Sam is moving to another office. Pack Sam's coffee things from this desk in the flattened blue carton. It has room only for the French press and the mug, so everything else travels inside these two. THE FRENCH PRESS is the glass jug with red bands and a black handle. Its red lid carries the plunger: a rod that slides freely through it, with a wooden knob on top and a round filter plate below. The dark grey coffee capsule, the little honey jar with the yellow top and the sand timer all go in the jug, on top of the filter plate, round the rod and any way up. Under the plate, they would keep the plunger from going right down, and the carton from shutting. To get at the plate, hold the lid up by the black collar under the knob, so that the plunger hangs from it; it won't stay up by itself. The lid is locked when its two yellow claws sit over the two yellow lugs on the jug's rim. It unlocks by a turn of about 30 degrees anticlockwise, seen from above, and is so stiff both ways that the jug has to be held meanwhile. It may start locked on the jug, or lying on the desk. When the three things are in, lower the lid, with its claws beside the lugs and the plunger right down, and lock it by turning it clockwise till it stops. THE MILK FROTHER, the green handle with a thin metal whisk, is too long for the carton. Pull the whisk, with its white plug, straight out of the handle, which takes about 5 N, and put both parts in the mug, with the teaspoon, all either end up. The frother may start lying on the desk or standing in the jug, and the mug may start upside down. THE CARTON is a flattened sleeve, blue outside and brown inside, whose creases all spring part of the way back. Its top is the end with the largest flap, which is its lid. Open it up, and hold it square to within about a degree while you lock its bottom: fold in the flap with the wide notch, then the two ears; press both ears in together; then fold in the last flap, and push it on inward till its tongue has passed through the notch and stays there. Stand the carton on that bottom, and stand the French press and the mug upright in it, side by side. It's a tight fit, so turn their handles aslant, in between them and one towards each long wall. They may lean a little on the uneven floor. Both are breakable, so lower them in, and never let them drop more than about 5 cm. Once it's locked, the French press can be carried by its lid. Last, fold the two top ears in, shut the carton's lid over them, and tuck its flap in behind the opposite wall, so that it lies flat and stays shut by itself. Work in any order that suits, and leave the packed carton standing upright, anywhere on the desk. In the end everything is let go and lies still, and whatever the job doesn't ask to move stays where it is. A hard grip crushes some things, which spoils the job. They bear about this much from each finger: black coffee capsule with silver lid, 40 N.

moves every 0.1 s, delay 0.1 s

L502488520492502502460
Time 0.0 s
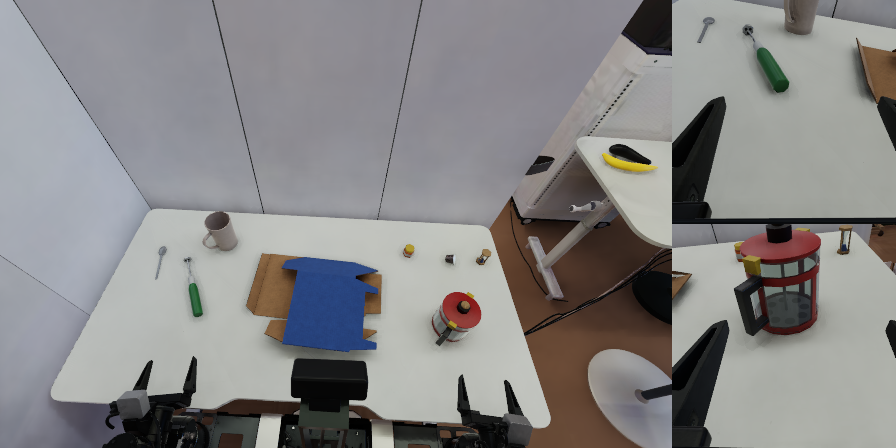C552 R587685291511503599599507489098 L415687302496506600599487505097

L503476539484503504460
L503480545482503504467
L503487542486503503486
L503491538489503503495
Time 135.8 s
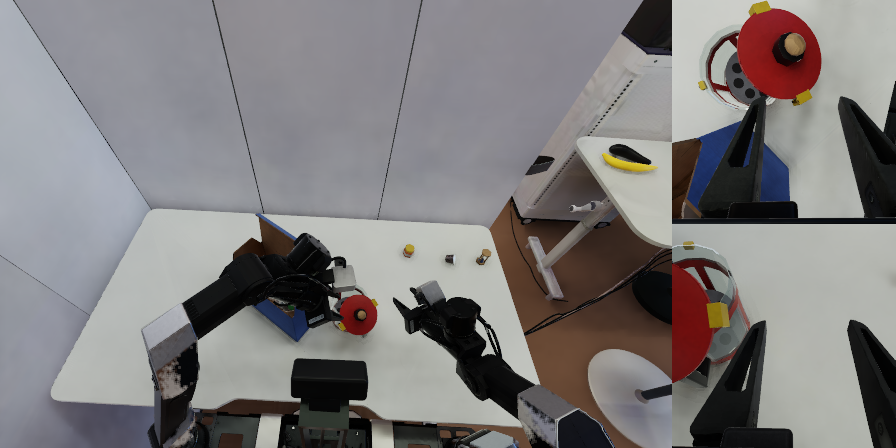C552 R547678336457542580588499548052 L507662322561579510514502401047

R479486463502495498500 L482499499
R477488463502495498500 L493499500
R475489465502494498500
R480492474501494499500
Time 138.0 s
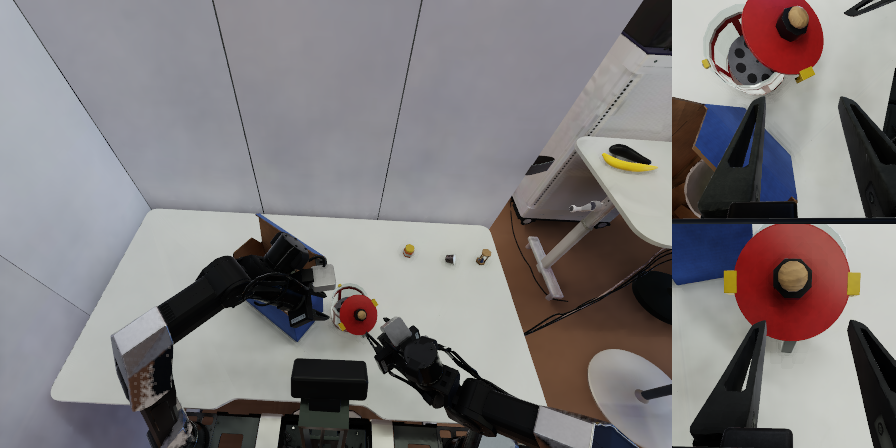C552 R528677317454546576582488556052 L500661322564576510514501401047

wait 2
R491504507502500503500
R484507513503499505500
R487513511501499502500
R491515511
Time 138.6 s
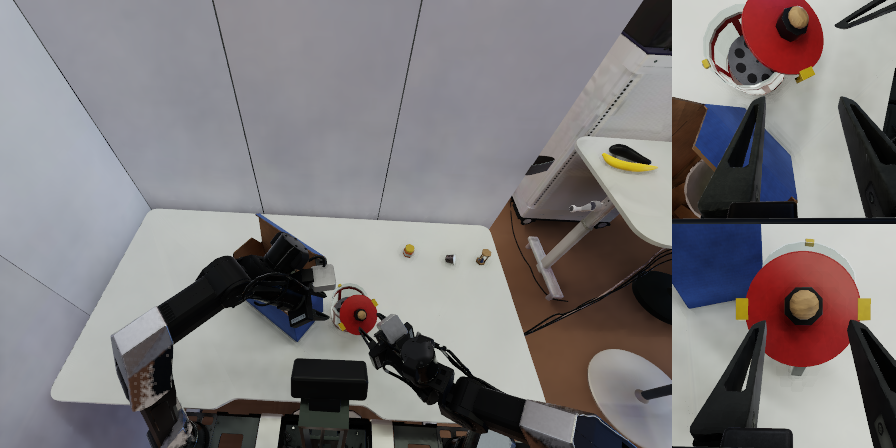C552 R524676319451540577582491557052 L500661322564576510514501401047

R493512511
R494510511500500499500
R495509510
R496508509
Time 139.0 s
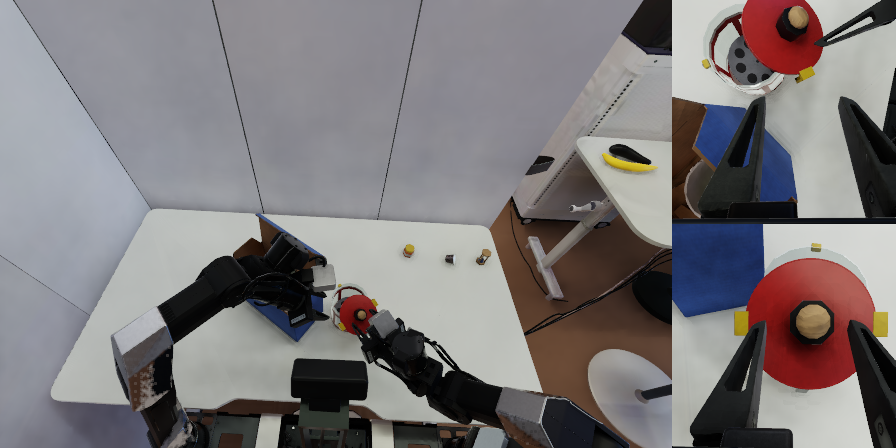C552 R521679324450539577582492557052 L500661322564576510514501401047

R498507506
R499506506
R498504506
R498505507
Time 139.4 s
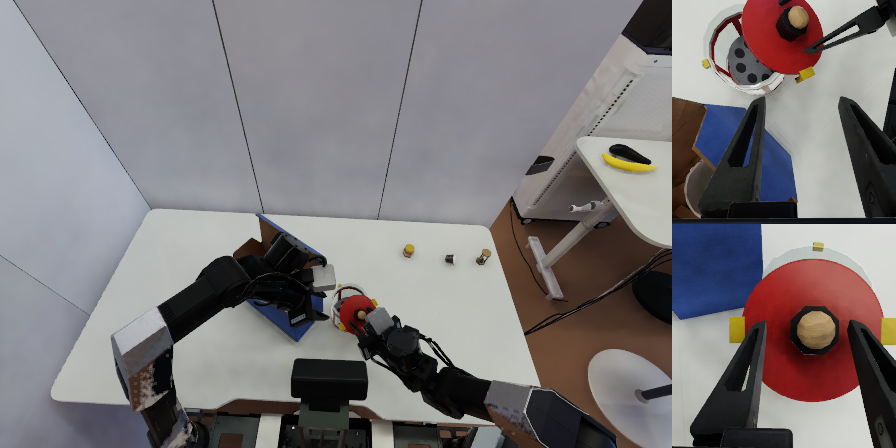C552 R520681326450540577582492557052 L500661322564576510514501401047

R498504506
R499503505
R500502503
R501501502500500500460
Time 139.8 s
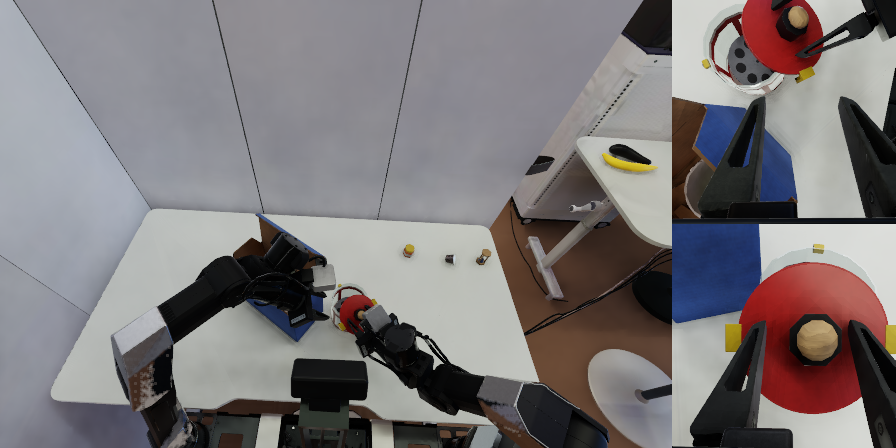C552 R519682327451540577582491557052 L500661322564576510514501401047

R501501501500500500460
R502501501500500499464
R501501501500500499473
R501501501499500500473
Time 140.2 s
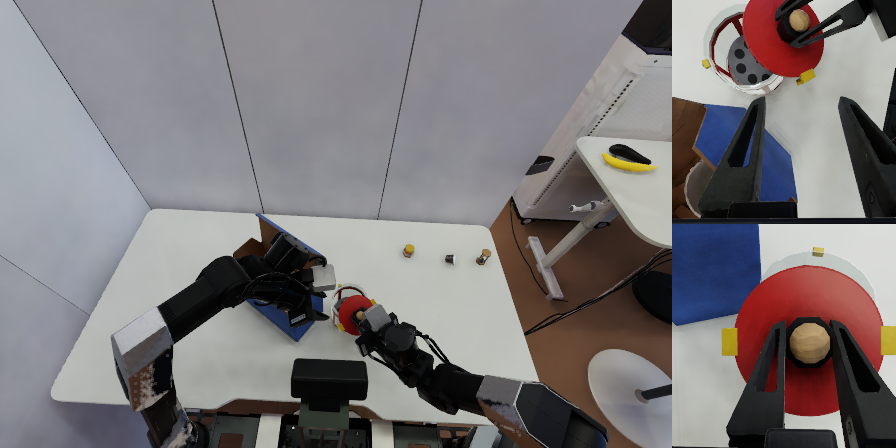C552 R518682327450539577582491557029 L500661322564576510514501401047

R501502500499500500473
R501502500
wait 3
R499497502498499497490
R498493505495497495490
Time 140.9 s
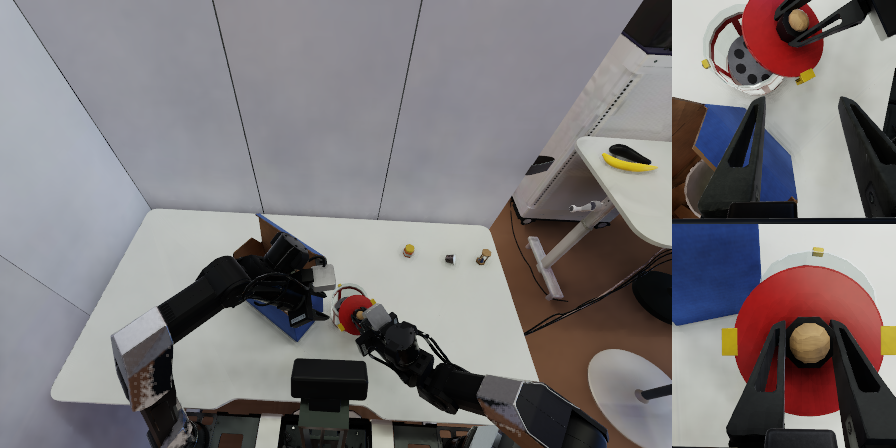C552 R518682328450540577581492557029 L500661322564576510514501401047

R497493508493492493490
R496493510492489492490
R496493511493488492490
R497493512495487493490
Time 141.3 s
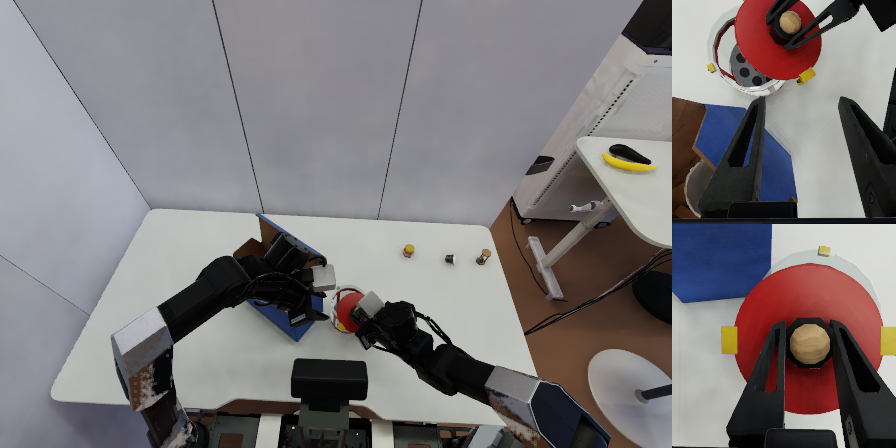C552 R517681329446554564572490569029 L500661322564576510514501401047

R497494512495487494490
R497494513494487494490
R496495513494487494490
R496496514494486494490
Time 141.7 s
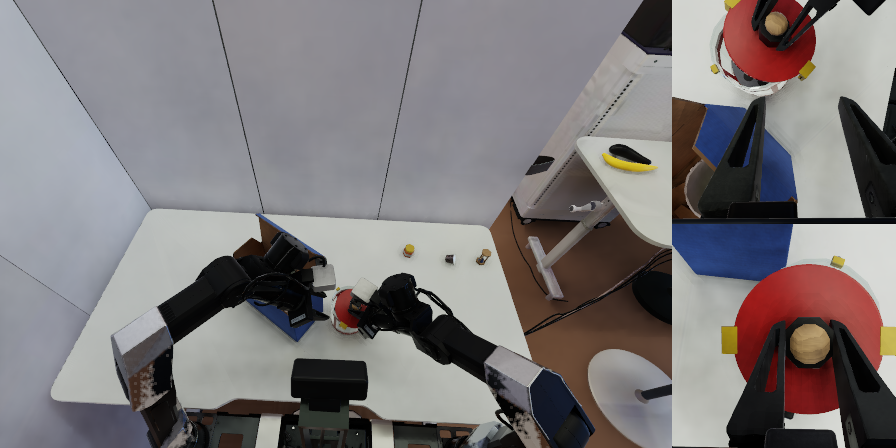C552 R516680332440566546554491584029 L500661322564576510514501401047

R496498514494486495490
R496499514493487496490
R495500513493486495490
R495501513493487496490
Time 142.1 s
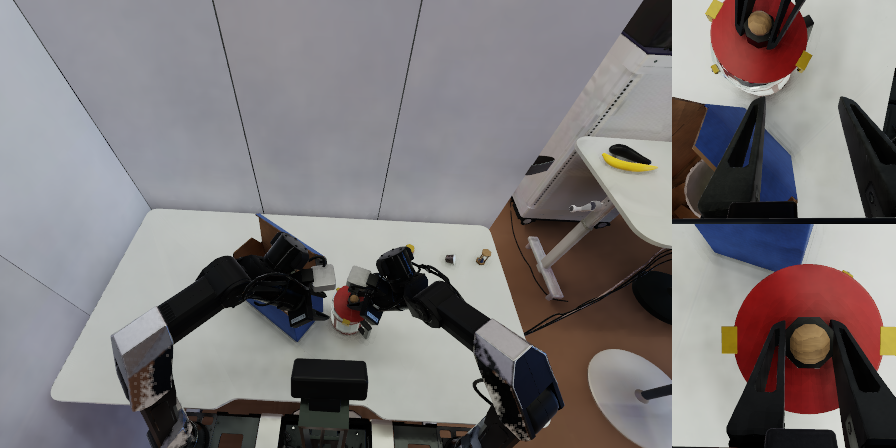C552 R514679334437574525533496594029 L500661322564576510514501401047

R496503511495492497490
R497503508498490499490
R498501504501484500490
R498500504501483501490
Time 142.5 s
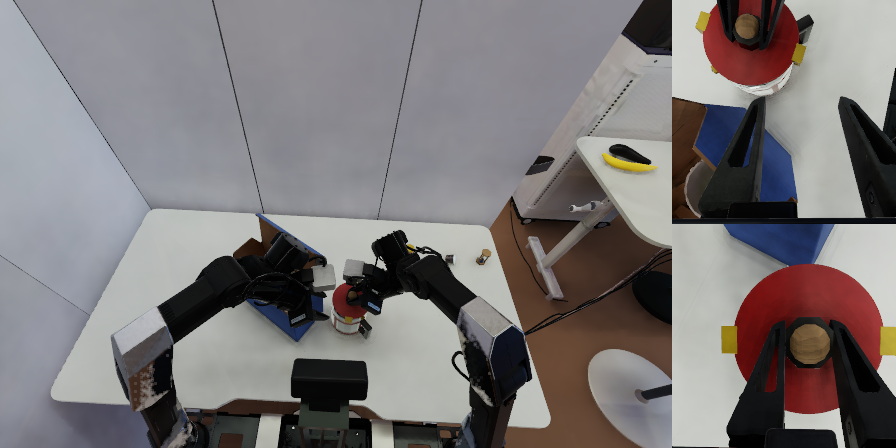C552 R514679336437577511519501598029 L500661322564576510514501401047

R498501504500483501490
R498501504499483500490
R498502505499483500490
R497507506499491500490
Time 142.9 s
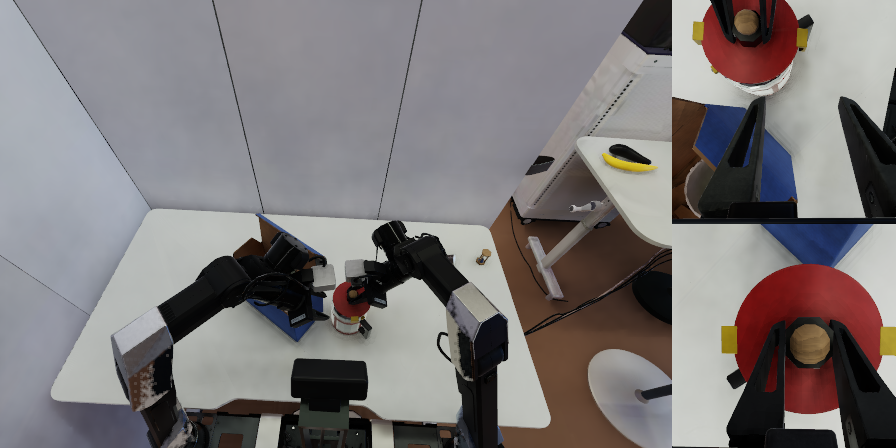C552 R514678335436577493489500599029 L500661322564576510514501401047

R497512506
R498511503501499501490
R498503501
R499496501
